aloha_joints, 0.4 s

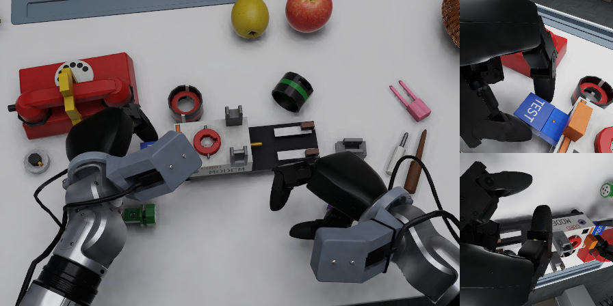R joints -4 -43 35 -14 -16 3 2, 214 -56 78, -17 57 -80, 83 52 19, 27, tips 4 66 127, 3 100 122, -41 42 60. L joints -18 31 -28 3 24 37 0, 326 114 45, 3 -43 -90, -100 -1 -2, 31, tips 5 -64 119, 1 -109 126, -40 -49 61. Camera 54 30 776, 34 -3 -94, -8 -100 0
[-0.320, 0.537, -0.493, 0.055, 0.417, 0.646, 0.007, 0.32, 0.005, -0.064, 0.119, 0.001, -0.109, 0.126, -0.040, -0.049, 0.061, -0.069, -0.751, 0.609, -0.244, -0.287, 0.051, 0.031, 0.28, 0.004, 0.066, 0.127, 0.003, 0.100, 0.122, -0.041, 0.042, 0.060]

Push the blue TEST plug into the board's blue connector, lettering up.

[-0.325, 0.538, -0.497, 0.059, 0.416, 0.631, 0.004, 0.26, 0.005, -0.064, 0.119, 0.001, -0.109, 0.126, -0.040, -0.049, 0.061, -0.069, -0.751, 0.609, -0.244, -0.288, 0.051, 0.031, 0.34, 0.004, 0.067, 0.127, 0.003, 0.100, 0.122, -0.041, 0.042, 0.060]
